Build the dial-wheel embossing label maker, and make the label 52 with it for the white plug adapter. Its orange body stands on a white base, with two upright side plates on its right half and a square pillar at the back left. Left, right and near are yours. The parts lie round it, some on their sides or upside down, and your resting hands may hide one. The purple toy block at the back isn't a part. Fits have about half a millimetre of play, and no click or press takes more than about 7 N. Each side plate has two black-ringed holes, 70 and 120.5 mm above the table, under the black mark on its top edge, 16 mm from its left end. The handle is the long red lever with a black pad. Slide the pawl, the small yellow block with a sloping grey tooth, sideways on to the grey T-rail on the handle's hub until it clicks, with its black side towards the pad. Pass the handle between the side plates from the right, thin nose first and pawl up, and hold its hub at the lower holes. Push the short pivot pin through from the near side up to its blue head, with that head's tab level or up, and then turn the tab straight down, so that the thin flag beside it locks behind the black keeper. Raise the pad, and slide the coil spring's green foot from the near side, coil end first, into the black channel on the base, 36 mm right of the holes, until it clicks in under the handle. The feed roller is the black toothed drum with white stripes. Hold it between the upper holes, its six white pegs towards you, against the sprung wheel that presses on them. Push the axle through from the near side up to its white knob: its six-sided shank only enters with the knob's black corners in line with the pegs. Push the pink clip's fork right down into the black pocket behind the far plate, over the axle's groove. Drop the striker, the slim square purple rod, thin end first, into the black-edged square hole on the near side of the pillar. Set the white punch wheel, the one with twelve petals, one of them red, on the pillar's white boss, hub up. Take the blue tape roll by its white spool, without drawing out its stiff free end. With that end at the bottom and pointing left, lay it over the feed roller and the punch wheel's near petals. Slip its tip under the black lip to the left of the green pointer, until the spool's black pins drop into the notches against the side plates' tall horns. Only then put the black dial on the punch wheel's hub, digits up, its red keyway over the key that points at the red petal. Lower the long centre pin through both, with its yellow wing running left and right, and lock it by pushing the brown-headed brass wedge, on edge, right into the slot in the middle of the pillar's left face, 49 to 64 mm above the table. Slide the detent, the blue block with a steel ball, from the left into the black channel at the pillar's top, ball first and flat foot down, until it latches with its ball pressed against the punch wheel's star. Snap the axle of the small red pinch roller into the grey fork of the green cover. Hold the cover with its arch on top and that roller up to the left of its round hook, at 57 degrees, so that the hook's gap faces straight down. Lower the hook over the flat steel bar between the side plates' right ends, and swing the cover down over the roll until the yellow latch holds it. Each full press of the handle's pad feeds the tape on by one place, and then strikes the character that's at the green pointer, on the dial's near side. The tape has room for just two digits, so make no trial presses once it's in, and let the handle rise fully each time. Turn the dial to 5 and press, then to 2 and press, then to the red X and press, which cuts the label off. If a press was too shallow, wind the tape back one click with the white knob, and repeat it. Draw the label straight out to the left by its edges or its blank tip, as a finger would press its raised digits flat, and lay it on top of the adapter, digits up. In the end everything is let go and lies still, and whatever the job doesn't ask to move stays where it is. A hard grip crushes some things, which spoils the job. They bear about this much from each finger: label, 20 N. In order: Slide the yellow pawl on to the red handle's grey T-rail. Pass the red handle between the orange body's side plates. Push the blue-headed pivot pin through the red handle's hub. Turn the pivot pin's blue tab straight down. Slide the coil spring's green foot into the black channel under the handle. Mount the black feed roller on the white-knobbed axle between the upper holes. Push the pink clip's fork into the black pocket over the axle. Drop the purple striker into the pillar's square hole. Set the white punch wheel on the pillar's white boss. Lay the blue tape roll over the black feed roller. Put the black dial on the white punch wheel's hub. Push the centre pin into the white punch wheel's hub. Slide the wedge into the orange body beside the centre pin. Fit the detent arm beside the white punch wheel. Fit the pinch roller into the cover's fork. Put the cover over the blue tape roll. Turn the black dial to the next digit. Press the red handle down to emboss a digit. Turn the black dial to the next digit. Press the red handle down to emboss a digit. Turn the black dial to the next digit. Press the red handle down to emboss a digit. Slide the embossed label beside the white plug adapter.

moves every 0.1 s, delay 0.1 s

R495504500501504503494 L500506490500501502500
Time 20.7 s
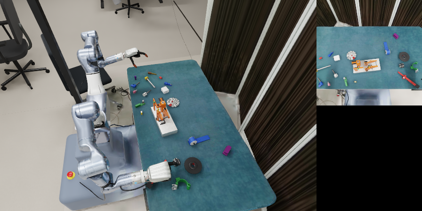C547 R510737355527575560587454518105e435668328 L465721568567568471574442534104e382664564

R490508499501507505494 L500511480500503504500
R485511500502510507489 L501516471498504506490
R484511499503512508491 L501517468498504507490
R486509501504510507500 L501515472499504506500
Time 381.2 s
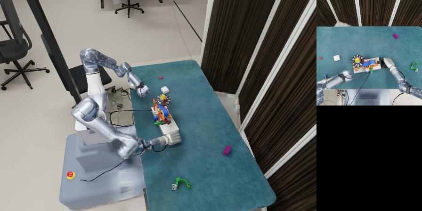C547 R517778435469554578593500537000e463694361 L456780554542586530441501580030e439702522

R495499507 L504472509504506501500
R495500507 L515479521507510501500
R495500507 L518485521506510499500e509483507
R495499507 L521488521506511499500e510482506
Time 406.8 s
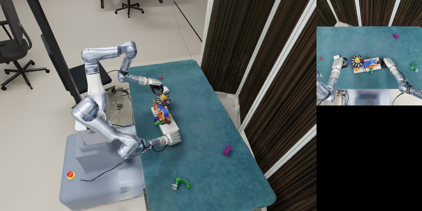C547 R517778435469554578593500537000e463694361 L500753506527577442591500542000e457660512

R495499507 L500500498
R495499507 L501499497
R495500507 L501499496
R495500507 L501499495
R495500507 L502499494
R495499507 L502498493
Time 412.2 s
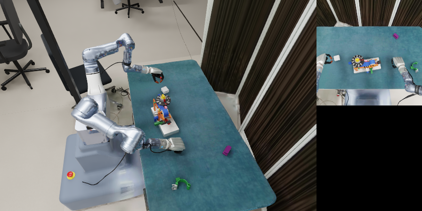C547 R523772404480589541595508529010e471673358 L501758550529584454584500554015e450660531

R501500483488502497507 L500513532502496502508e493509513
R501500482488502497507 L501513534502496503508e492509514
R500500485488501498505 L501512533502496503506
R500501484488501498507 L501512532502496502509
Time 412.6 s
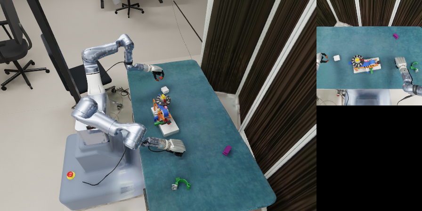C547 R524772398484595527596508526014e473672361 L502763562529586458581501558019e448663535

R501501484488501497507 L500514533502496502508
R500501483488502497505 L499514532502497503505
R501500483488502497507 L500513532503497503508
R501500481486502497507 L500514532503496502508
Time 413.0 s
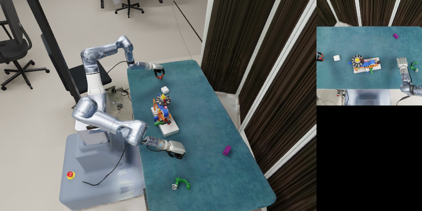C547 R524772389489599508597509522020e475673366 L504767577529588463579500562027e445669539

R501501484488501498505 L499512527502496502505
R501501482487502497507 L498512525501497502506
R502500475483502496507 L500511526501497502506
R502501474482502496509 L498508516501498502500
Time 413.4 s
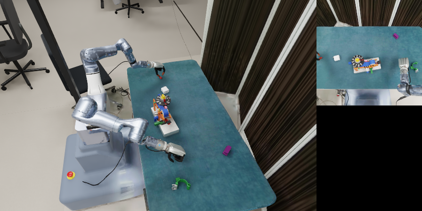C547 R525772382493599490598509518024e476676371 L505771587529589466576500565031e443674540

R503501474482502496507 L497505503
R503501474481503496509 L499502499
R502501477483502496507
R501501487490501497505
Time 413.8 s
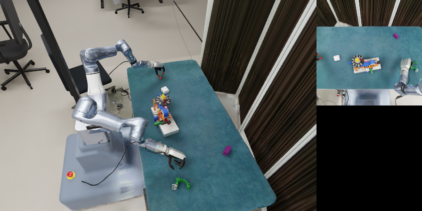C547 R526772370498592461599507512032e475683377 L504772589528590467575500566032e442676541

R501501488491501498507
R501500486490501498507
R500501487492501498505
R500501489493501498500
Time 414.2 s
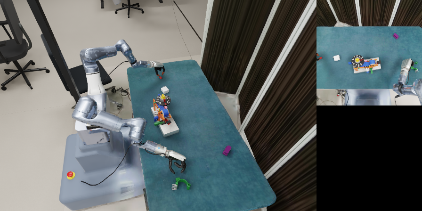C547 R527772365500587450599505510036e473688380 L504772590529590467575500566032e442676541

R500501493495501499500
R499501495496501499505
R499500493496501499505
R499501492495501499505
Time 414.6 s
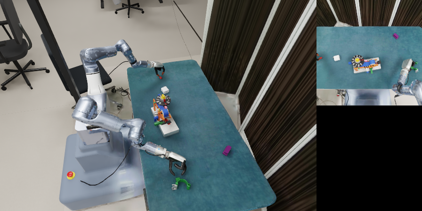C547 R527772362501583445600504508038e472691381 L504773590529590467575500566032e442676541

R500500491495501499500
R500501494496500500500
R499501497
R499501499
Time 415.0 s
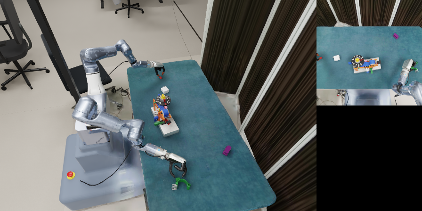C547 R527771360502580440600504508039e471693382 L504773589529590467575500566032e442676541

hold
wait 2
R499507498 L501506499500501500500
R500512498 L501512498500502500500
R500511500 L499511498
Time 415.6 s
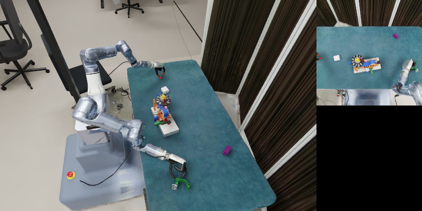C547 R527773359501580440600504507039e470694382 L505774589528590467576500565032e442678541

R500508500 L499509499
R500508499 L501507500
R498510499 L500508499
R497512500 L499508499
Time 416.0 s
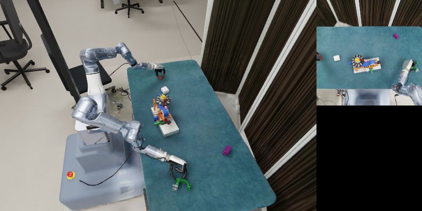C547 R528775358503579439600502508039e468697383 L505777589528590467576500564032e440682541

R496514501 L500507500
R495516501502500503500 L500507500
R493516502503500503500 L500505500
R492515503503500504489 L500502500500500500489
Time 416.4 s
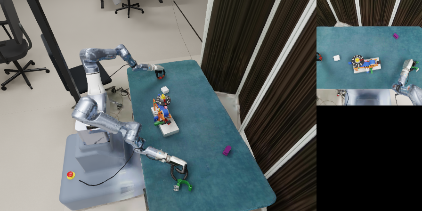C547 R530775357505578438600500508039e466699383 L505780588528590467576500564032e439685540

R491515504503500505489 L500500501500500500489
R491515504503500505500
R491514503503501504500
R491514503502501504500
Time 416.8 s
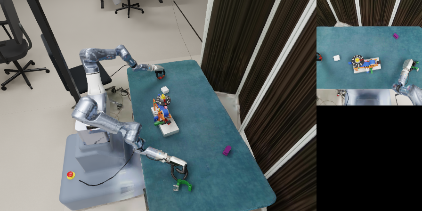C547 R530776357505579438600500508033e466699383 L505781588527590467576500564027e439685540

R491513503502501504500
R491513503503501504500
R491513502503501504500
R491513502503501504500
R491513502503501504500
R491513502503501504500
R490513502502501504470 L500500500500500500476
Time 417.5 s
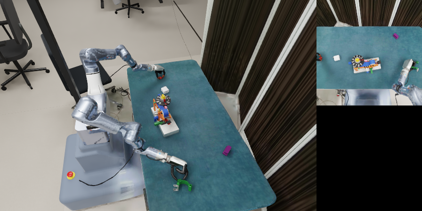C547 R530776357505579438600500508033e466700383 L505781588528590467576500564027e439685540

R490513502502501504470 L500500500500500500476
R496505503 L500500500500500500488
L500500500500500500488
L500500500500500500488
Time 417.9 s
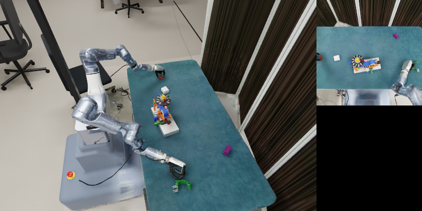C547 R527779358502580440600503507000e466700383 L505781588528590467576500564017e439685540

hold
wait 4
R500499500
R500496500
R500492501500500500514
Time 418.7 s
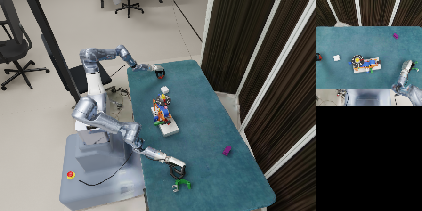C547 R527779358501580440600504508000e466700383 L505781588528590467576500564017e439685540

R501488501500500499510
R503483501500500498539
R504481501499500498537
R504486499499500498519
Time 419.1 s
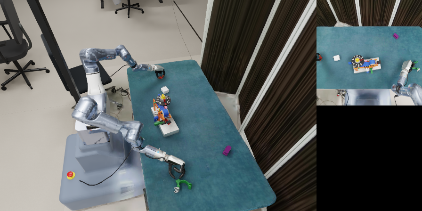C547 R526776360501581441600505508037e468696382 L505781588528590467576500564017e439685540

R504492498499501499505
R503494497
R504495498
R503495497
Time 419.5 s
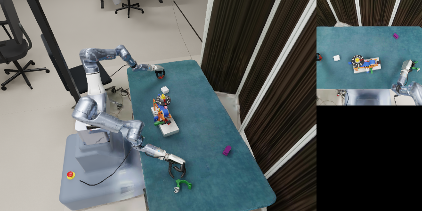C547 R526775360500581441600506508038e469695382 L505781588528590467576500564017e439685540

R503495497
R503496498
R502497499
R501498499
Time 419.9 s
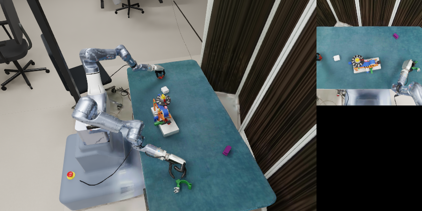C547 R527774360500580440600505507039e470695382 L505781588528590467576500564017e439685540

hold
hold
hold
R500501499500496500500
R500501498500493500500
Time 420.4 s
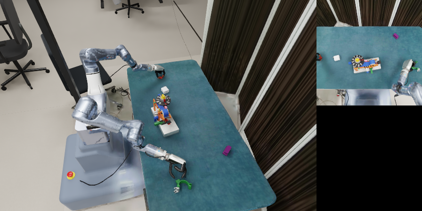C547 R527773360502580441600504508039e470694382 L505781588528590467576500564017e439685540

R498501495500493501500
R498501495500493501500
R499501494499492501500
R498502494499492501500
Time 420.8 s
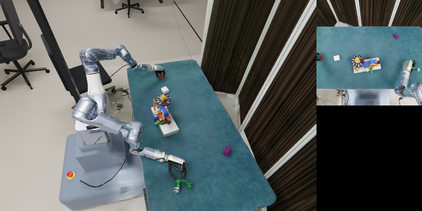C547 R527774359509581441598505521039e470693378 L505781588528590467576500564017e439685540

R498502495499493501500
R498502495500493501500
R499501495500492501500
R499501494499492501500
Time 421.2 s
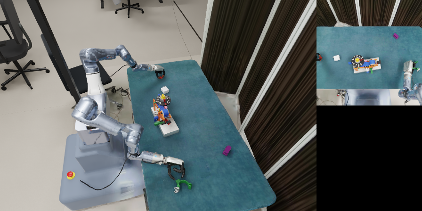C547 R527774358514581443595506532039e469693375 L505781588528590467576500564017e439685540

R499501494499493501500
R498501494499493501500
R499504494500493501500
R499506494500494501500
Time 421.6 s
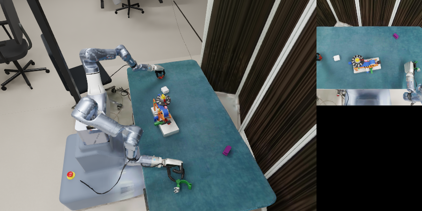C547 R527775357520581445590507542039e468693372 L505781588528590467576500564017e439685540

R499504495499497500500
R499505497
R499508499
R499509498
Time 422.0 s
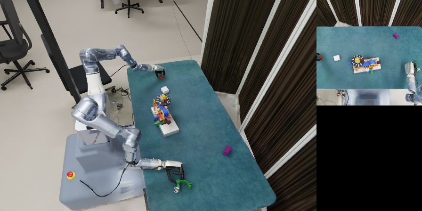C547 R527777355522580445589507544039e467694370 L505781588528590467576500564017e439685540

R499506498
R499503499
R499502500
R498502500
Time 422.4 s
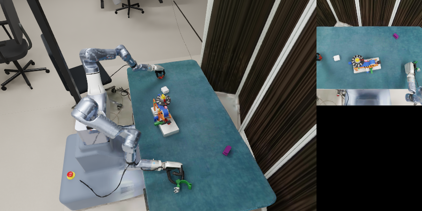C547 R527778355522580444589507544039e466696370 L505781588528590467576500564017e439685540

R498502500
R499502500
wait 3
R500501500
R500502500
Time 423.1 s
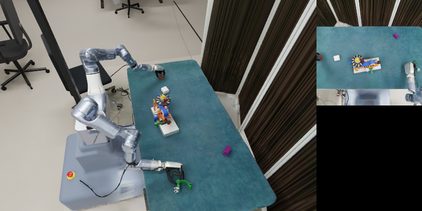C547 R527778355521580445589507544039e466696370 L505781588528590467576500564017e439685540

R500503500
R500503500
R500502500
R500502500
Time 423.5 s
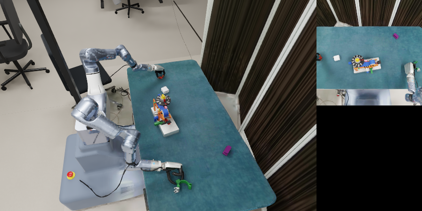C547 R527779355521580445589507544039e465697370 L505781588528590467576500564017e439685540

R500503500
R500503500
R500503500
R500503500
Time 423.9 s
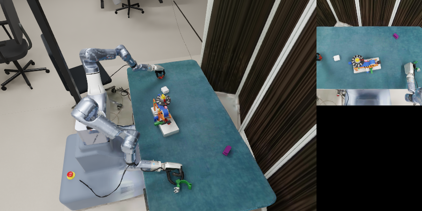C547 R527780355521580445589507544039e465698370 L505781588528590467576500564017e439685540

R500500500
hold
hold
hold
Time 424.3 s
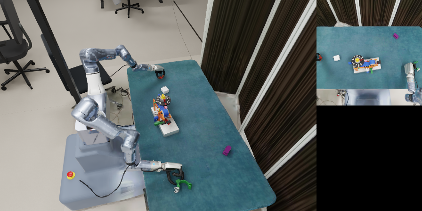C547 R527780355522580445589507544039e465698370 L505781588528590467576500564017e439685540

hold
R501499500
R501497500
R500498501500500500495
R500498501500500500495
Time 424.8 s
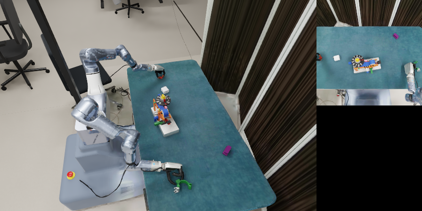C547 R527780355521581445589508544039e465697370 L505781588528590467576500564017e439685540

R500498501500500499492
R501498500500500499493
hold
hold
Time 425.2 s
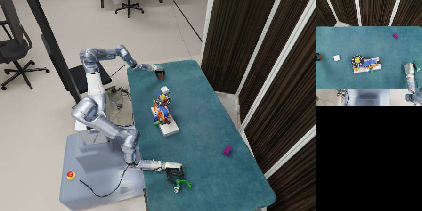C547 R527780355521581445589508545032e465697370 L505781588528590467576500564017e439685540

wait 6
R500500501
hold
R500500501500500500471
R500501501500500500471
R500501501500500500481
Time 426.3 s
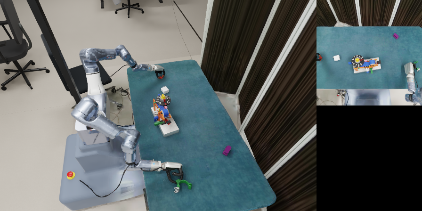C547 R527780355521580445589507545024e465697370 L505781588528590467576500564017e439685540

R500500500500500500481
R500500500500500500481
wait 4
R499486501 L500486498500501500490
R499473502499498500490 L499473495
R499474505497494497490 L503469485500506500490
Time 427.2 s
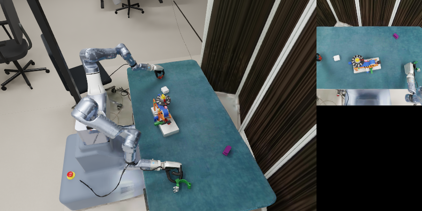C547 R526777356521580444589508545024e466695370 L503778587527590466576502564017e440681540

R495483508494491495490 L503475474500511501490
R491490510494491496490 L500481470499512502490
R491492510494491496490 L499482470499511501490
R492492510494490495490 L499483469499511502490
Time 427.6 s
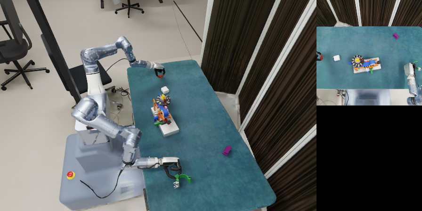C547 R525769359533574442584506554024e468693370 L503769577520590461584504554017e444669540

R491494510494490496490 L499484467499512502490
R495496505496494498490 L501489481500508501490
R495496506496494497490 L500489481499507501490
R493493508494491496490 L498486473499509502490
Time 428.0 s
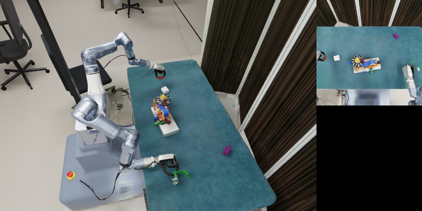C547 R522766363544567440577506564024e466696370 L502763566511590458591508541016e446660539

R491494511494490496490 L499484467499512502490
R495496505497494497490 L501489481499507500490e497487502
R495496506497494497490 L499490481499507501490e497486502
R494493508494491496490 L496488473499509502490
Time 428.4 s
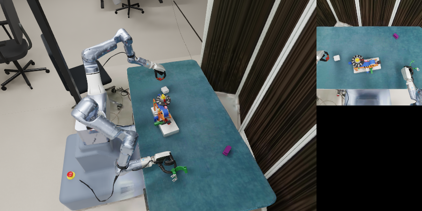C547 R519764366554561441570507571024e464698369 L502758555504589455595510529016e446653538

R492493511494490496490 L498485466499512502490
R495496506497494497490 L501489481499507501490
R495496507496494497490 L500490481499507501490
R493494509494491496490 L496488474499510502490
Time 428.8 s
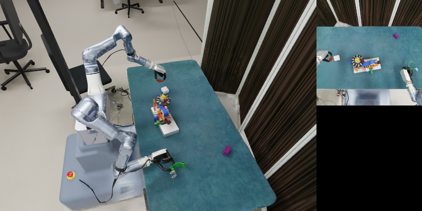C547 R517762369562555443563509577024e462700369 L501754546497589454598513518016e446648536

R491493511494490496490 L498484466499512502490
R495496506497494497490 L499490481500507501490
R495496506497494497490e497500492 L499491481499507501490
R493493508494491496490e497499490 L497488473499509503490
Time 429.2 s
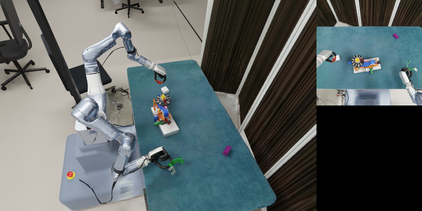C547 R515760373571547447554511583024e461701369 L500749536489588454599515505016e446642533

R493492508494491496490 L498484466499512502490
R497495504497494497490 L499490480499507501490e496489498
R496495505497494497490 L498491481499507502490
R493493509494491496490 L496489474499509503490
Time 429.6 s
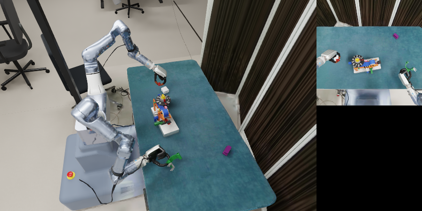C547 R513758375578540452546515587024e460701367 L500745525481587454598518493016e445637531

R491493511494490496490 L497485466499512502490
R495496506497494498490e499496491 L499491480500508501490
R495496506496494498490e499495490 L499491481500508501490
R495493506494492496490 L497488474499509502490
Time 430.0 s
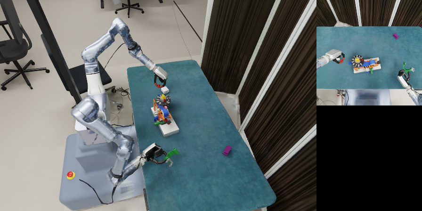C547 R510755379586532459536520591024e460701365 L498740514472585456596521480016e444632527

R493492509494490495490 L498484466499512502490
R496495505497494497490 L498491480500507501490
R496495505496494498490 L498491481500508501490
R493493508494492496490e502493492 L497488474499509502490
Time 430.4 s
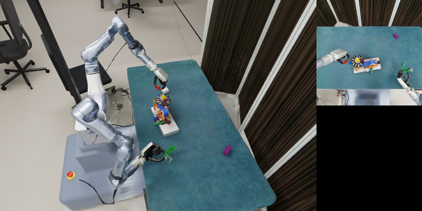C547 R507753382591525467527524593024e460699364 L497735504464583458592523468016e444628524

R492492510494490495490e502492491 L498484467499513501490
R497496503497495498490 L499491480500508501490
R497495504496494498490 L499491481500508501490
R494494508494491496490 L497488473499509502490
